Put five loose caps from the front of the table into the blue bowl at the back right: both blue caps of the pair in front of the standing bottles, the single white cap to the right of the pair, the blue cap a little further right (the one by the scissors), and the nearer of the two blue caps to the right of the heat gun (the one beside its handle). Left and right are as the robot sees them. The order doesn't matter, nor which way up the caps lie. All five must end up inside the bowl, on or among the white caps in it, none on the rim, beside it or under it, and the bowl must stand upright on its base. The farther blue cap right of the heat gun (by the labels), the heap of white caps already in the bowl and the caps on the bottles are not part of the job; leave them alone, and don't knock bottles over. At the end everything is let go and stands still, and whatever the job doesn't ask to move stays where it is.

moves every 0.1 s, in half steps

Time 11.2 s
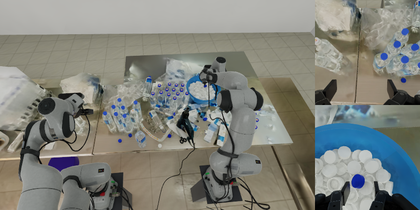C556 R603787496500598521600500500048e597675373 L381716379496589545600501507090e408669231

R494482494
R489468487
R470440470
R455414452
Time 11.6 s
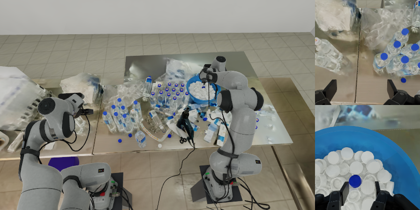C556 R601784496499598521600501501050e596673371 L381716379496589545600501507090e408669231

R428390424
R407378401
R387382377496506498500
R378390364496506496500
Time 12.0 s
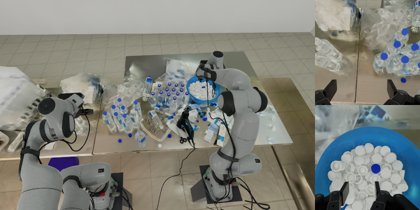C556 R587767488497598521600502502050e592663361 L381716379496589545600501507090e408669231

R375410356496506496500
R377426354498504494500
R381446354499504492500
R383460355499506492500
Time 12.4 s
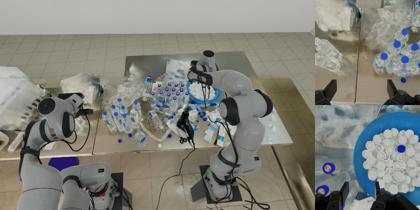C556 R564755471496598519600503502050e587652346 L381716379496589545600501507090e408669231

R385474355501506492500
R387484355501506492500
R389498355501504492500
R393506355503504492500
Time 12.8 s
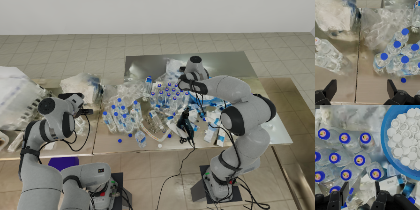C556 R542753451497599517600503502050e584648335 L381716379496589545600501507090e408669231

R399520356503504492500
R405530356505506492500
R413542357506506494500
R419552357508504495500
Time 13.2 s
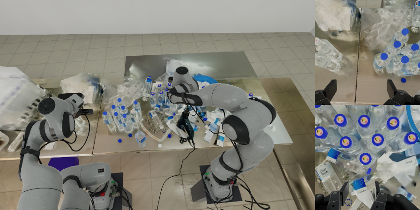C556 R523759430498599514600502501050e582645327 L381716379496589545600501507090e408669231

R435566355508504497500
R445576353508504497500
R467586353510504497500
R483594356510504497500
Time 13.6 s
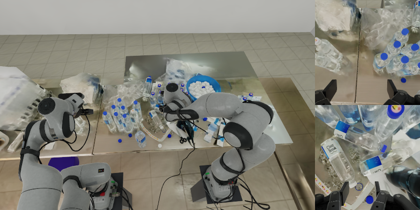C556 R511771408499599513600501501050e579645323 L381716379496589545600501507090e408669231

R504596368510504499500
R519594379510502499500
R532586402508502499500
R534578418508502501500
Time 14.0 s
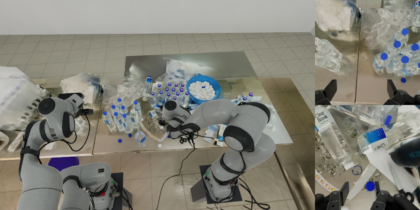C556 R511786390501599515600499501050e578645322 L381716379496589545600501507090e408669231

R529566440508502501500
R522560452506502502500
R513550463
R508544471
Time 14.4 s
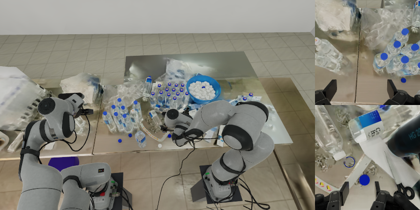C556 R515794384502599516600498501050e577645323 L381716379496589545600501507090e408669231

R506536478
R505532484
R505524488
R505516490
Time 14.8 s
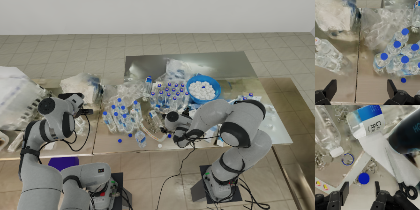C556 R515797382502599516600498501050e576646326 L381716379496589545600501507090e408669231

R505512492
R503508492
R502506494
R503506492
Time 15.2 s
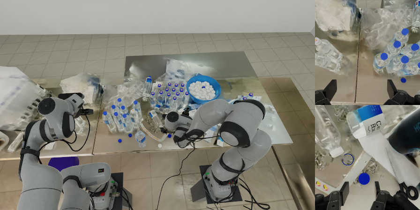C556 R515798382501599517600499500050e576646326 L381716379496589545600501507090e408669231

R505508492
R505506492
R500504494
hold
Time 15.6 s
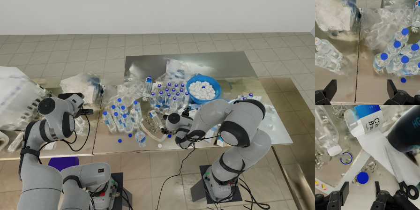C556 R516799381500599517600500500050e576646327 L381716379496589545600501507090e408669231

hold
hold
hold
hold
R500512504
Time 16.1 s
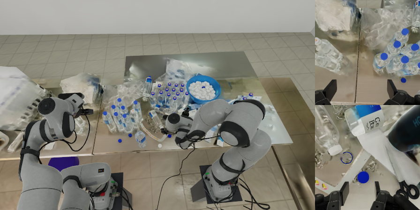C556 R515799381500598517600500500050e576647327 L381716379496589545600501507090e408669231

R499526508
R497542508
R495552510
R491554511
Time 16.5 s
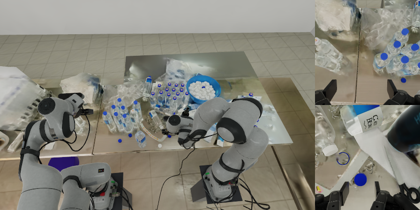C556 R517803382500598518600500500050e574648331 L381716379496589545600501507090e408669231

R489550513
R487540513
R487530513
R489520511
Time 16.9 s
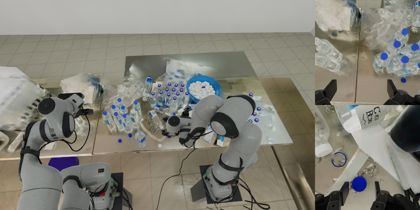C556 R517809382500599517600500500050e571651337 L381716379496589545600501507090e408669231

R489512509
R491506509
R491502507
R491500507
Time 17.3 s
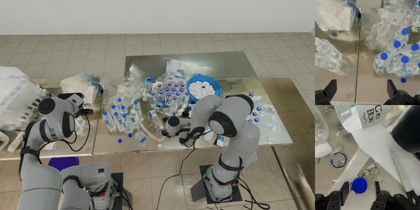C556 R516811382500599517600500500050e570652339 L381716379496589545600501507090e408669231

R493498508
R493500508
R493500508
R496500506
R498502502
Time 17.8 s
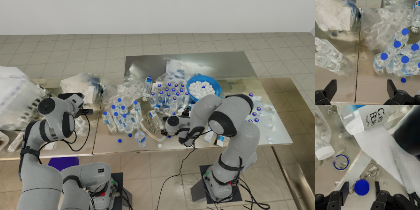C556 R515810383500598517600500500050e570652339 L381716379496589545600501507090e408669231

hold
hold
hold
hold
hold
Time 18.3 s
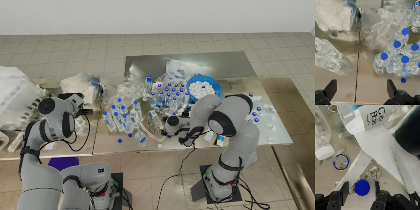C556 R515811383500599517600500500050e570653339 L381716379496589545600501507090e408669231

R502498500500500500460
R502498500500500500460
R502498500500500500460
R502498500500500500467
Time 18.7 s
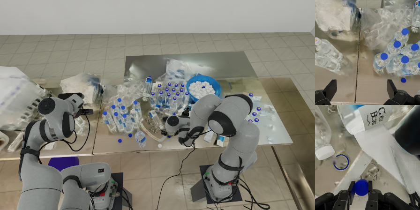C556 R515811383500599517600500500027e570653339 L381716379496589545600501507090e408669231

R502498500500500498474
R502498500500500498474
R502498500500500498474
hold
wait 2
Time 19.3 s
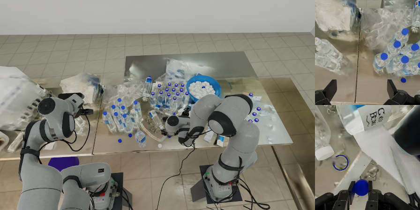C556 R515811384500599517600500500027e570653339 L381716379496589545600501507090e408669231

hold
R498488506
R495476512
R492454529
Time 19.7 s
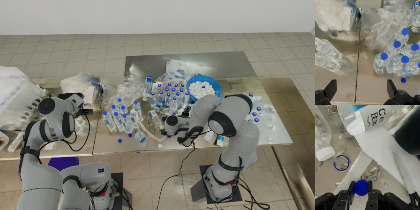C556 R514810384501599517600499499027e570652339 L381716379496589545600501507090e408669231

R491432545
R493404570
R496386584
R503366598506498502490
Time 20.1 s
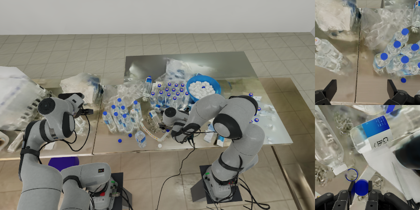C556 R512799393501599516600499499027e574649334 L381716379496589545600501507090e408669231

R508354609506498502490
R519350616
R527352618
R541360621
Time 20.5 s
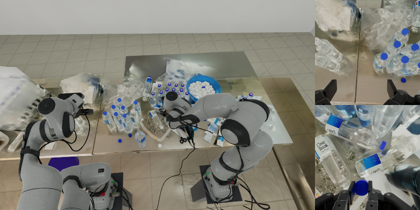C556 R513777410501598518600500499027e579646326 L381716379496589545600501507090e408669231

R553368624
R575382626
R590392629502498502490
R609410625
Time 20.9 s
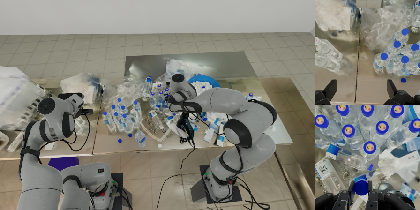C556 R524759428501598519600499499027e582645325 L381716379496589545600501507090e408669231

R623424622
R636446615
R644462609
R648486606502498502490
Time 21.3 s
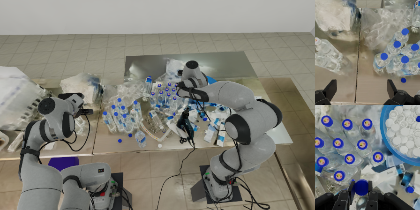C556 R545750444502598520600499499027e585645327 L381716379496589545600501507090e408669231

R650504606
R648528606
R648542610
R644560613
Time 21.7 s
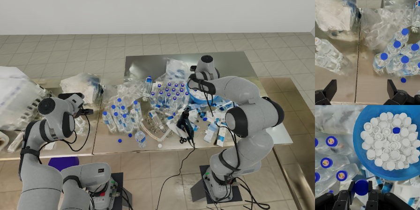C556 R568752456502598519600498499027e589647333 L381716379496589545600501507090e408669231

R641572617504498504490
R632586616504498504490
R624594614506498504490
R606596608506498504490
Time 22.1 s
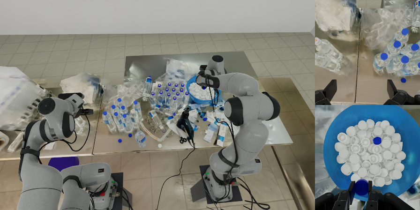C556 R588764469502598519600499498027e593652346 L381716379496589545600501507090e408669231

R593598601506498502490
R573592592
R560586583
R545572572504496502490
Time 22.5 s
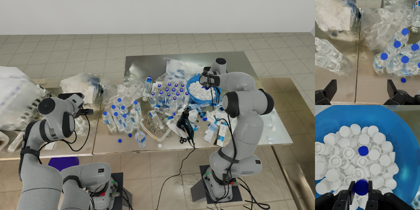C556 R598777479502598519600499498027e596660358 L381716379496589545600501507090e408669231

R537560563504496502490
R530546552506498502490
R527538546506498502490
R525530538506498502490
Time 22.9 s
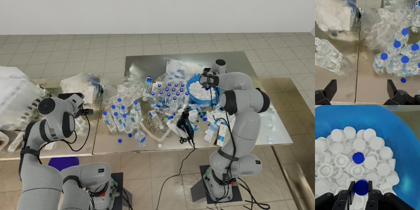C556 R600784483501598518600499499027e597666365 L381716379496589545600501507090e408669231

R523526534506498502490
R522518530506498502490
R520512526506498500490
R518510523506498500490
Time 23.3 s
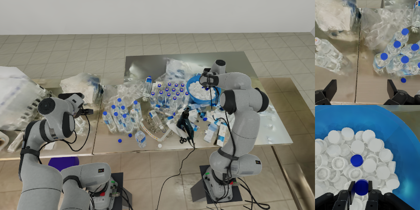C556 R601786485501598518600499499027e597668366 L381716379496589545600501507090e408669231

R518508521506498500490
R519508519506498500490
R519508519506498500490
R515508517
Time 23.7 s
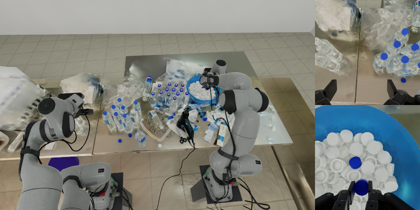C556 R602786486501598520600499499027e597668367 L381716379496589545600501507090e408669231

R511506513
R504504506
hold
hold
